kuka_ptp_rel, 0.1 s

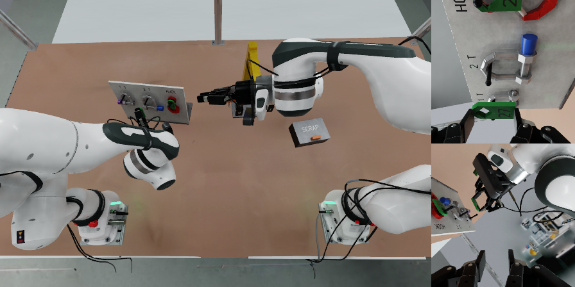R joints 31 -4 24 -129 121 144 88, 324 67 378, 6 97 -24, -73 20 65, 34. L joints -82 1 15 -159 84 99 -63, 364 349 195, 88 44 -19, -23 3 -97, 55. Camera -53 19 935, 36 1 -93, -1 -100 -1

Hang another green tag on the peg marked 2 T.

R: GRIP(34.3)
L: PTP_REL {A1 0.11, A2 0.04, A3 0.14, A4 0.00, A5 0.28, A6 0.07, A7 -0.03}
L: GRIP(14.9)
